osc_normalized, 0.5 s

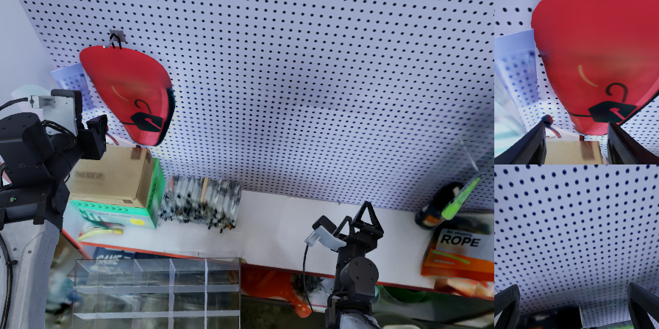R 372 -312 209, 95 -32 6, -11 -16 98, 91. L 488 275 409, 97 -9 -23, -10 -100 1, 50. Camera 17 -12 886, 60 -5 -80, -3 -100 4

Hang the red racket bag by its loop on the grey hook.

[0.000, 0.000, 0.000, 0.000, 0.000, 0.000, -0.87, -0.032, 0.027, -0.062, 0.004, 0.116, -0.016, -0.12]
